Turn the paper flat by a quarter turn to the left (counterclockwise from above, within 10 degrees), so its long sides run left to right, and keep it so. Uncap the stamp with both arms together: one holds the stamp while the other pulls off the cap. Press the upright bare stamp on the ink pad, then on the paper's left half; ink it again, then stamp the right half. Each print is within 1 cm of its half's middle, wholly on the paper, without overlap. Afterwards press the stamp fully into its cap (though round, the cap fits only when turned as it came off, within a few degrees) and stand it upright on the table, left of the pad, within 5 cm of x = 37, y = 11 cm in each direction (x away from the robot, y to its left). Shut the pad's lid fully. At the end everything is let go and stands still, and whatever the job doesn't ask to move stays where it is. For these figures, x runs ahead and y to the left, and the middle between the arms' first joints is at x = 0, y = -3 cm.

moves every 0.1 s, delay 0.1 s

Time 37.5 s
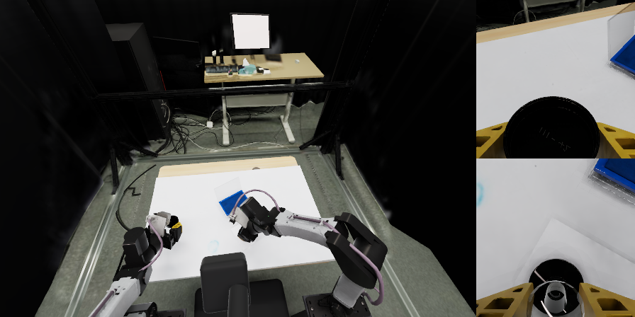C548 R498703338460589520548501588031 L432687338530544584595498468053

R499498500
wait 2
R499501501
R498503501
R499505501
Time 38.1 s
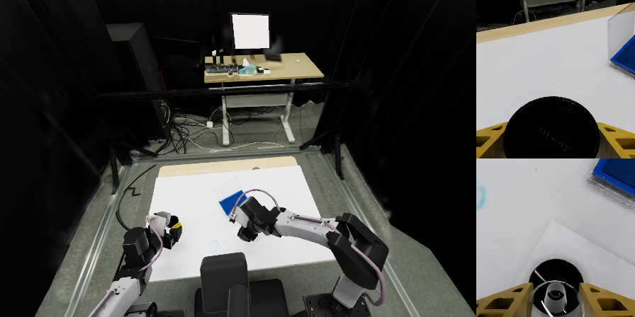C548 R498702338459589521548501588031 L432687338530544584595498468053

R500508500
R501510499
R502512498
R502513498498499498490
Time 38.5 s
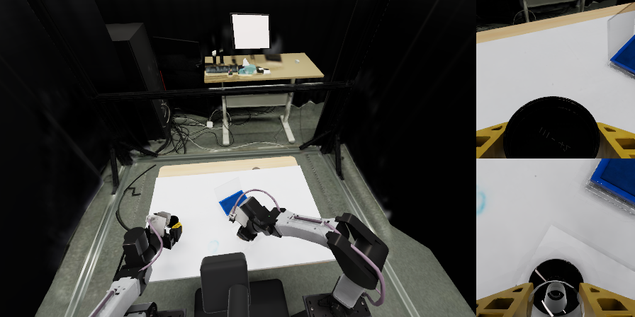C548 R497702338458588522548500588031 L432687338530544584595498468053

R503515498497499497490
R503516497496499496490
R504518497496500496490
R504520497496500495490
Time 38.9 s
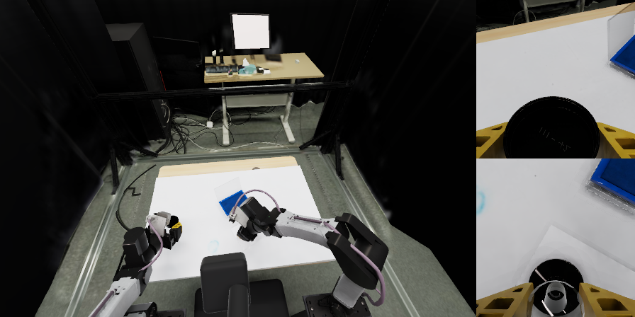C548 R497703338458588522548500588031 L432687338530544584595498468053

R505520497496500495490
R505519497496500496490
R504517497496499496490
R504517497496499496490
